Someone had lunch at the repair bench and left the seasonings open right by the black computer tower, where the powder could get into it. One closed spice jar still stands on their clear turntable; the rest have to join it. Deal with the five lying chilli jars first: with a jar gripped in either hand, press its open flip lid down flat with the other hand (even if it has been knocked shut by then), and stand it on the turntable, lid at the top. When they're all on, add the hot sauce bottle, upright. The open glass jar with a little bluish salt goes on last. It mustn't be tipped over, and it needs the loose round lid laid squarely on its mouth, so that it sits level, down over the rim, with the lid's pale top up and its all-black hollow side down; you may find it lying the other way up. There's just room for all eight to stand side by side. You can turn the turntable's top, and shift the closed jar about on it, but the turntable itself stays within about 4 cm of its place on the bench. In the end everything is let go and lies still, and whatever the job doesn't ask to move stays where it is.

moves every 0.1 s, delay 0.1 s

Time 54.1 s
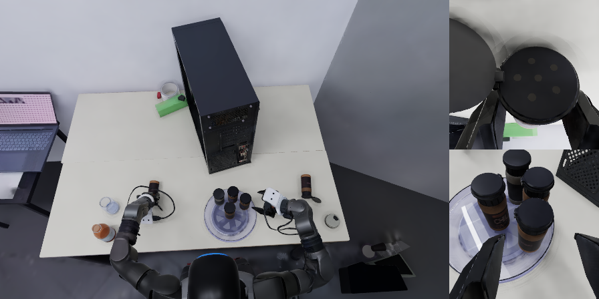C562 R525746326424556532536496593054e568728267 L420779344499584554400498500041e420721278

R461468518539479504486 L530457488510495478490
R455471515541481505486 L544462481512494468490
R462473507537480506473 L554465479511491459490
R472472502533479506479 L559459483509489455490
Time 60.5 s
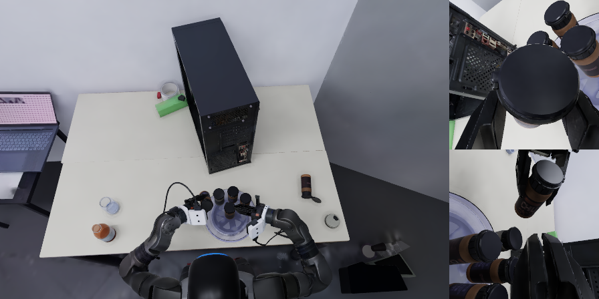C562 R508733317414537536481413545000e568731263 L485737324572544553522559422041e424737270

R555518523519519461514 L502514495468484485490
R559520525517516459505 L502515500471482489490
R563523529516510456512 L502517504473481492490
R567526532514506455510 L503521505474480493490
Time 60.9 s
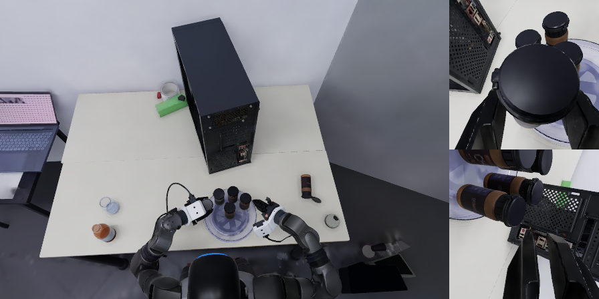C562 R527740325447558561449420532008e571725258 L486740323572547551547521414041e431742273

R570526532510501454524 L504526506479483496490
R571528529506498453517 L504530506484487498490
R574525521499495453525 L504536505492494500490
R577523514493494453517 L504541504497498501490
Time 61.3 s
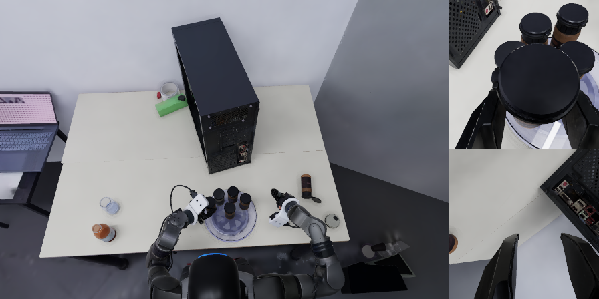C562 R549746337482568571414454521036e572719262 L488748326566554552563498423041e439746276

R575520506488494459523 L504532503
R571520500485495465515 L505520502
R559524496484496473508 L504510501
R550527495485497479500 L504508499e495499497
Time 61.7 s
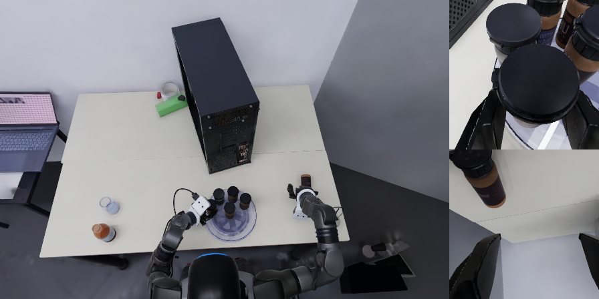C562 R570750342507575565401498514062e571713270 L488759327565555553565496424041e439749270

R534527496490499486500 L503504498e495498499
R523525497493500491500 L505503495
R512515499497500496500 L506501495499503499490
R508505501499501497500 L504501496
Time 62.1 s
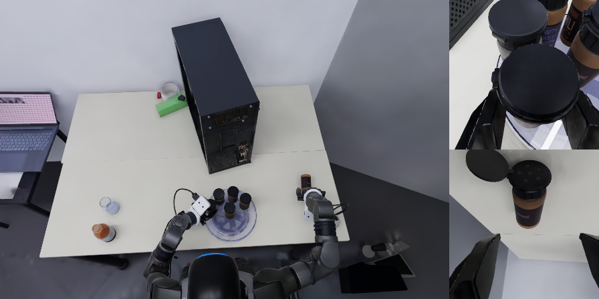C562 R580758342517580557401514510063e569713274 L488760328564555554565498424041e438749269

R506499501 L504501496
R504498501e501495500 L504501496
R504498501e501495499 L504500497
R503499501 L503500498
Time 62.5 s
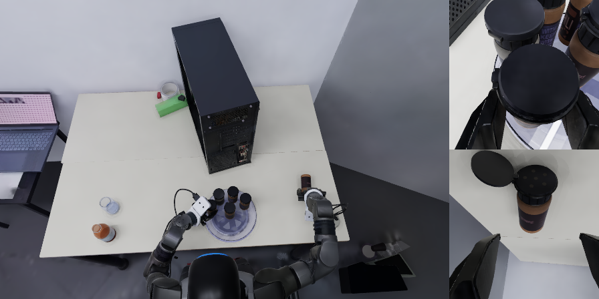C562 R581759342518581556402515510063e569713275 L488761328564556553565498424041e438749269

R503500500
R502499500
R502499500
hold
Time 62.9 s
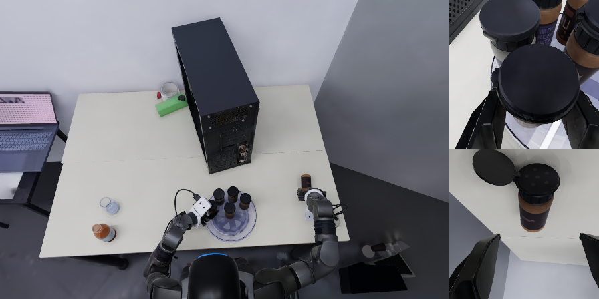C562 R581759342519580557402515511063e569713275 L489761327564556552564498423041e438749269

hold
hold
hold
hold
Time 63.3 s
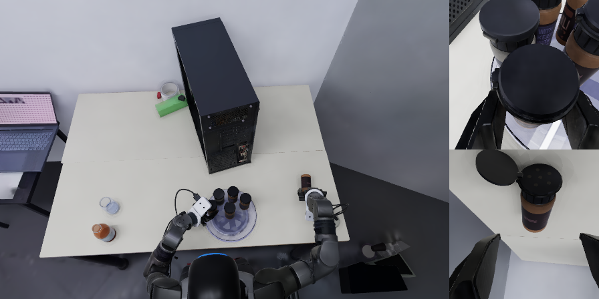C562 R582759342520580556402516511063e569713275 L489761327565555552564498423041e438749269

R501507504 L500500500500500500514
R501515507 L500500500500500500514
R504529513 L500500500500500500512
R506538517
R508535515 L496499498
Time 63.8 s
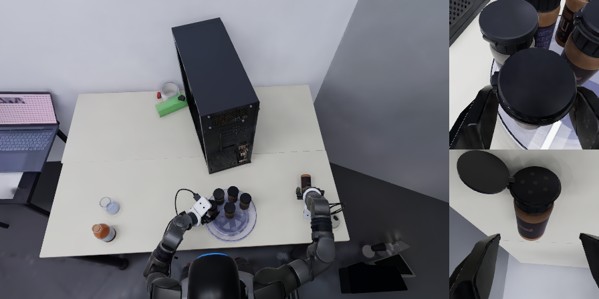C562 R581765346517580557402514511063e567716278 L489760327565555553564498423054e438749269

R512528510e485507521 L494497496
R510518506 L488490492
R506513503 L482485489
R502509499 L477475484
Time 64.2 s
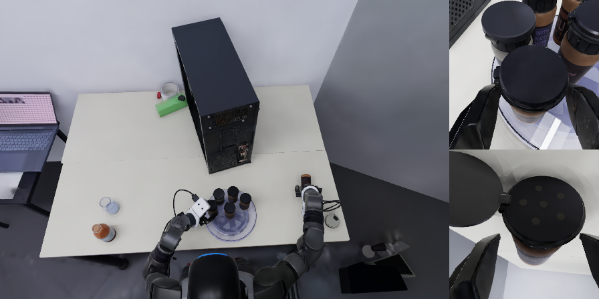C562 R583773350519579558402516511063e562719285 L488759326565555552563498423054e437749269

R500505499 L474468481
R499503500 L480475486
R499503500 L487485492
R499503499 L493495496
